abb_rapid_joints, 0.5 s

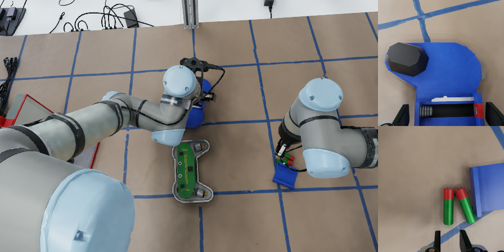R joints 87 -80 129 -140 -90 121, 440 -262 46, 0 0 -100, -83 56 0, 25. L joints -111 -129 -98 -19 92 -6, 647 -5 29, 39 -11 -91, -27 -96 0, 87. Camera 171 -12 823, 42 4 -91, -3 -100 -6
T_ROB_R: MoveAbsJ [87.2,-80.1,128.8,-139.6,-89.5,120.7], vmax, fine, tool0;
T_ROB_R: g_MoveTo 25.4;
T_ROB_L: MoveAbsJ [-111.1,-129.2,-97.9,-19.0,91.6,-5.5], vmax, fine, tool0;
T_ROB_L: g_MoveTo 87.2;

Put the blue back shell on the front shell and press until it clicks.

T_ROB_R: g_MoveTo 25.1;
T_ROB_L: MoveAbsJ [-111.1,-130.0,-97.8,-18.2,91.6,-5.5], vmax, fine, tool0;
T_ROB_L: g_MoveTo 87.6;
